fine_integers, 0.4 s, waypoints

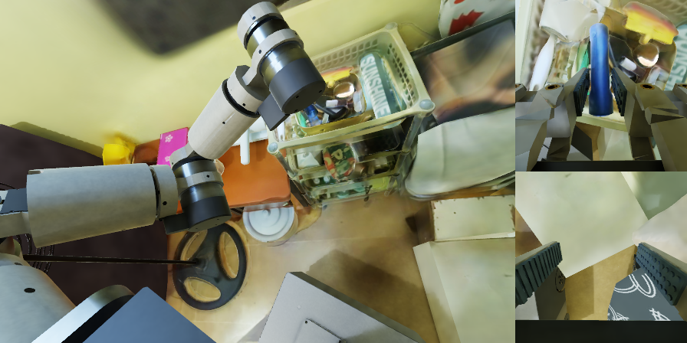R 363 -448 -188, 22 -3 -98, -1 -100 3, 76. L 679 250 135, 29 11 -95, 73 -67 15, 24. Base. Head 34 74. Camera 375 30 636, 18 45 -87, 42 -84 -35
36307,-44843,-18798,30898,-159,3437,7560,67867,24959,13524,28064,12706,4878,2410,0,0,0,5969,12875

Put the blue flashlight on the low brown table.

36293,-44843,-18803,30896,-156,3441,7560,64695,39324,13653,26934,12769,6334,0,0,1,3,5952,12872
